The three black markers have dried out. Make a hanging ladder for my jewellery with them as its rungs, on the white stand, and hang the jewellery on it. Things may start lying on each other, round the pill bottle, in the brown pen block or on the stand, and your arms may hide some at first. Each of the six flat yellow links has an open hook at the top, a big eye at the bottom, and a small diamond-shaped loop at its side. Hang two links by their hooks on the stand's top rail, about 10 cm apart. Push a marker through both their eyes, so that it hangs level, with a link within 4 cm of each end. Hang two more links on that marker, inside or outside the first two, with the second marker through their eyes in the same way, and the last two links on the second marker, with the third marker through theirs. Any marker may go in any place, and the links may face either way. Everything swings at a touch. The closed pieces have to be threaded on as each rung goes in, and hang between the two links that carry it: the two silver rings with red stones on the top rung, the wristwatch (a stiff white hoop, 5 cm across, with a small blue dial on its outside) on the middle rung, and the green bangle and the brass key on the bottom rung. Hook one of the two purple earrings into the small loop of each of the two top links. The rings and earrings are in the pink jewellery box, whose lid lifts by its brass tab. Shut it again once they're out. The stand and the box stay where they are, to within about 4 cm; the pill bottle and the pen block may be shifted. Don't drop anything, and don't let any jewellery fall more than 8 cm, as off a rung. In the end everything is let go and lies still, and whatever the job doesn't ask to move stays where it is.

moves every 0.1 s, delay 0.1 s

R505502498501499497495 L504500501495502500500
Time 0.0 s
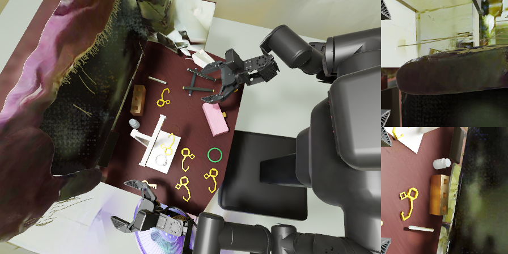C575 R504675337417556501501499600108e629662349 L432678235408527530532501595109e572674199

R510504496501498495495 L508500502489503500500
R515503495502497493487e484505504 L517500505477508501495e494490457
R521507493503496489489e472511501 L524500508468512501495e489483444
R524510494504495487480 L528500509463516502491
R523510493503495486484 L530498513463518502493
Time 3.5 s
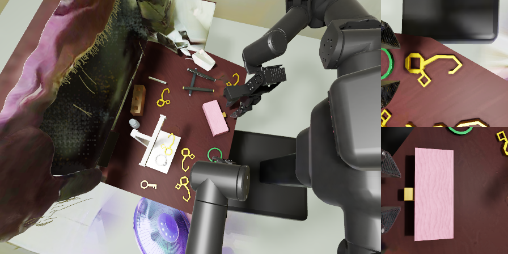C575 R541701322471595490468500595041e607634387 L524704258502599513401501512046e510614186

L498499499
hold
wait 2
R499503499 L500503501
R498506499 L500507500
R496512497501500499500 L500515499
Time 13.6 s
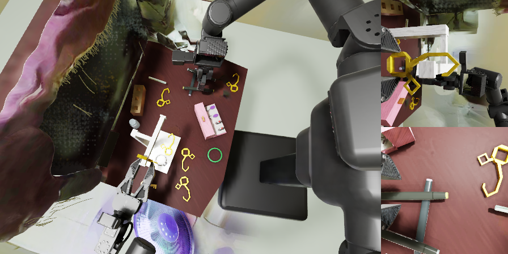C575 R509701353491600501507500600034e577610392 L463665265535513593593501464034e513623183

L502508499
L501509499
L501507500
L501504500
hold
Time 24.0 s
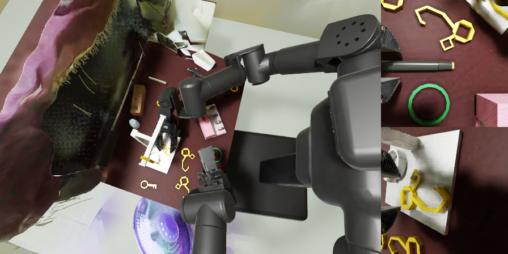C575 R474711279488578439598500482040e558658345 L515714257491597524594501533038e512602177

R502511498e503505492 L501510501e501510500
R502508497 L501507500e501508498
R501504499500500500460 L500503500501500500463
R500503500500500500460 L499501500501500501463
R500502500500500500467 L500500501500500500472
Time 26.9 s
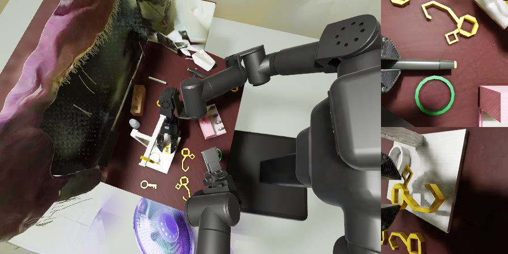C575 R475708279489578439599504488034e559658347 L520709256491597524594501534015e513603176

R501477529501479518490 L543493526
R502476531501476521490 L541503540
R502474535501474523490 L535509544500502499490e485532548
R502474536502473525490e506486524 L528511540e491532544
R500475536502474526490e501486519 L518508530
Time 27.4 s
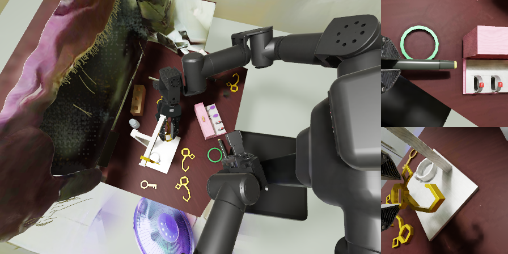C575 R477696291489575435587539530034e562652361 L538708271490596524595501532015e508610189

R500475532501474526490 L511505519
R498476530502474526490 L503502509
R497475528502474527490 L500500504
R497476524502475527490 L498500501
R497478521502475527490 L498500501
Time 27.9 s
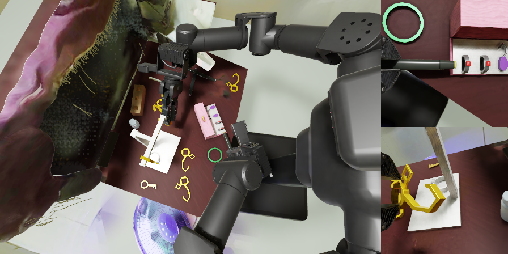C575 R478685305488571431535568564034e559643367 L542710278491597525595500532015e507615198

R496479515501479523490
R495480510500483519490
R495484506500486516490
R497486510502487515490
R499487508502486516490e507478520
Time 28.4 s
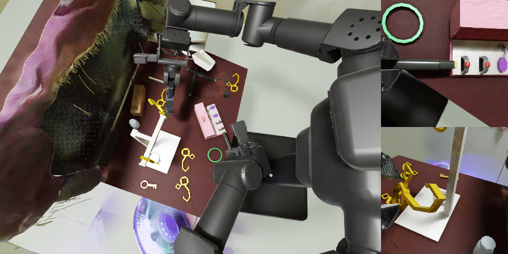C575 R477678310487568427489572569034e553634369 L542710278491596525595501532015e507615198

R500487507502485517490e510486517
R500486505502483521490
R500485503502481523490
R502486502503477527490e523481525
R503488502505475529490e524482524
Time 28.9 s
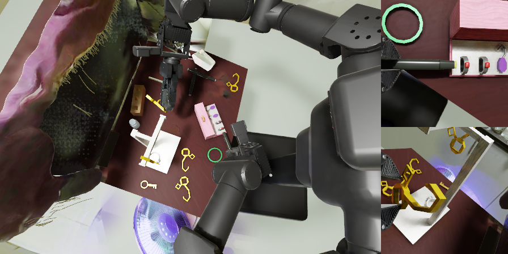C575 R475671313484564425448559561034e559627378 L542710278491596525595501532015e507615198

R504490502505476528490
R502490499503477528490
R502494499502484520490
R504498500502490512490
R502499500501495506490
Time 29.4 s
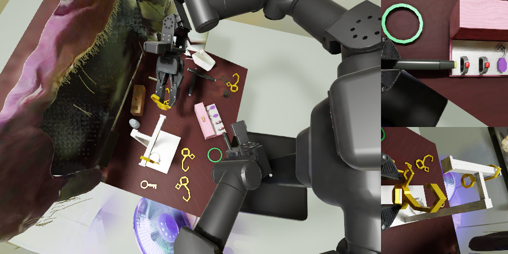C575 R475666313483561422410522537034e568622386 L542710278491596525595501532015e507615198

hold
hold
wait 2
L500502500
L500503501
L500507502
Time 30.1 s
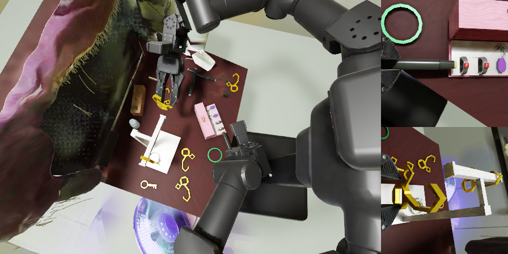C575 R476666313483561422408519535034e569622386 L542710278491596525595501532015e507615198

L499510503
L499509504
L499506505
L499503506
L498501507
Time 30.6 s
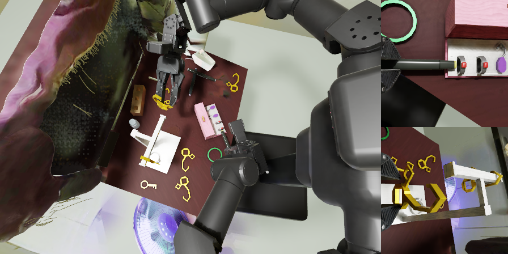C575 R476666313483561422408519535034e569622386 L541714280491596525595501532015e507617200

L499500506
L499500505
L498500506
L498500506
L498500505
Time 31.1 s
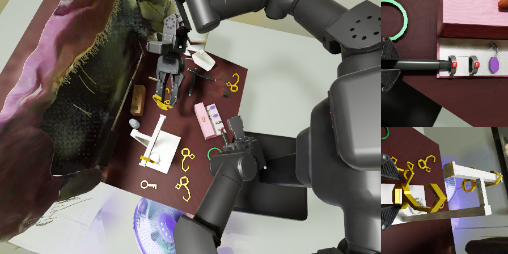C575 R476666313483561422408519535034e569622386 L540714284491596525595501532015e506617203

L499500503e501505499
Le501505498
hold
hold
hold
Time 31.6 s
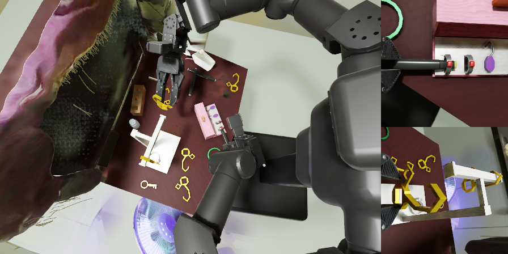C575 R476666313483561422408519535034e569622386 L540714285491596525595500532015e507618204

L499500501
L499500504
L498500509
L497500512
L496500514
L496500513e501506507
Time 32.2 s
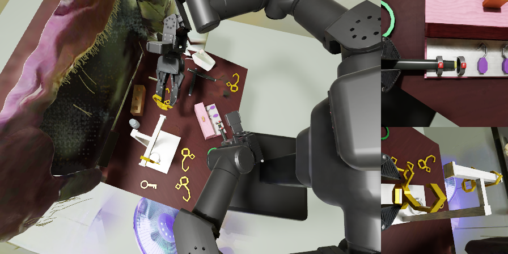C575 R476666313483561422408519535034e569622386 L538714289491596525595501532015e506619207

L497500510e502507504
L499500509
L499499508
L498500508
L499500507
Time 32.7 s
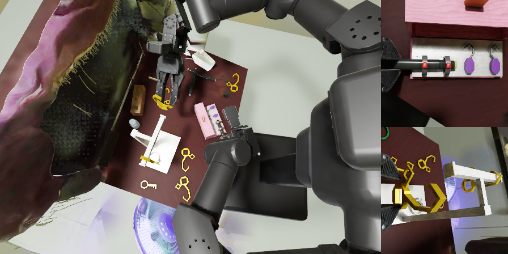C575 R476666313483561422408519535034e569622386 L536714294491596525595501532015e507621210

L499499506e502506501
L499499505e502508500
L500500504
hold
hold
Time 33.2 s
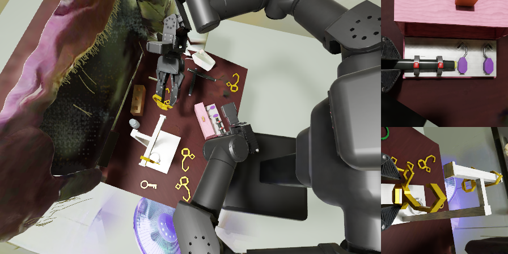C575 R476666313483561422408519535034e569622386 L536714295491596525595500532015e507622211

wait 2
L500499500
L500498500
L500494500
L501490500
L500485500502500500490e500501490
L500481500504500501490e501501486
L499477500505500502490
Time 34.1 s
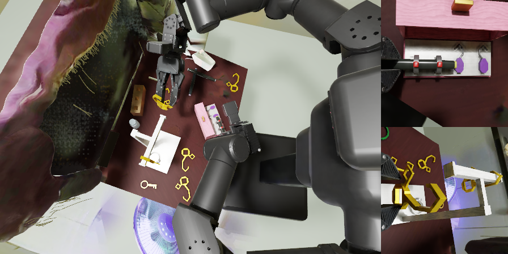C575 R476666313483561422408519535034e569622386 L535709296490596526595501532015e507621210

L497474500504502503490
L487469497502505508490
L480466495501507513490
L473462494500509517490e495475496
L470461493500511520490
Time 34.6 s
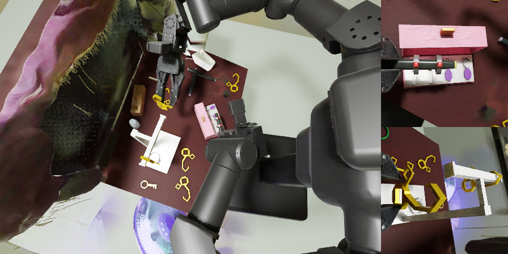C575 R476666313483561422408519535034e569622386 L530695294479593531596513525015e506614206

L469461494501512522490
L468462492500513524490
L467465492501512525490
L467468492502512525490
L470475490502511524490e502480486
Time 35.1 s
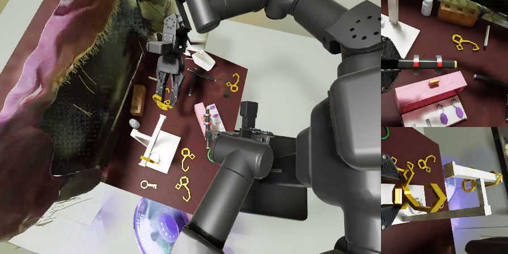C575 R476666313483561422408519535034e569622386 L513676291450577540585552505015e504602203

L470478490503510525490e502485484
L469482489503509526490
L470487489503509525490
L470492488504507524490
L471497487504506524490
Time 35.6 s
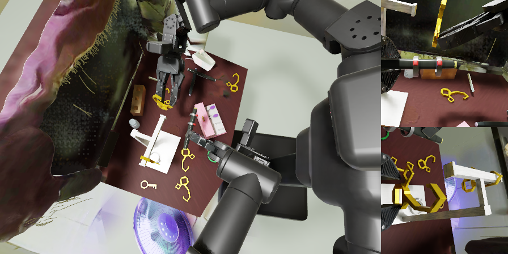C575 R476666313483561422408519535034e569622386 L495665287429544555551586499015e506599194

L471502486504504524490
L470505486504502523490e507526482
L470508488503500518490e507526485
L472511489502499513490
L475508495501500508490
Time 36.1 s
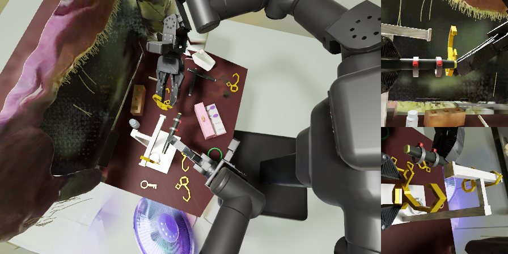C575 R476666313483561422408519535034e569622386 L480663283421507561513599505015e509608186

L477507498499499503490
L483503500e503504494
L489500501e504506492
L495502498
L498500500
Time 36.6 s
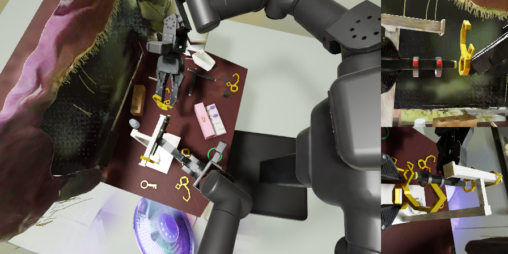C575 R476666313483561422408519535034e569622386 L471665282421503561508600505015e509610184

hold
hold
L499500498
R500500501500500499490 L499500497
L498500495
R499500502500499499490 L499500495
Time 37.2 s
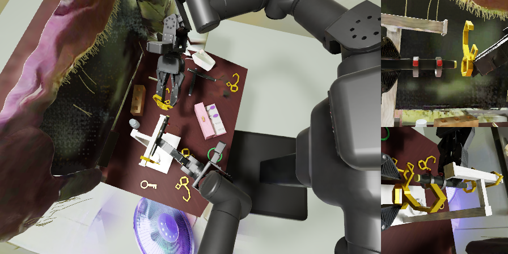C575 R476666313484561422408520534034e569622386 L470665282421503561508600505015e510610183

L499500495499499500490
R498500500 L500500497
L498500494e504502491
L497501491e505501488
L497502490
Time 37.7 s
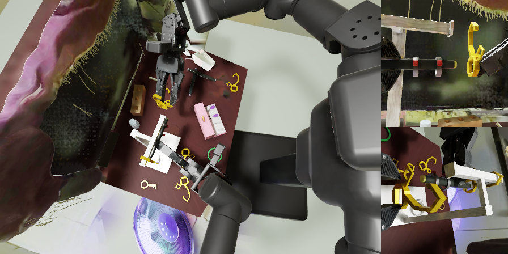C575 R476666314485561422408521534034e568622386 L469665279420503560507600504015e511609181

L499501492
L499499494
L499498496
L501499498
L502501497
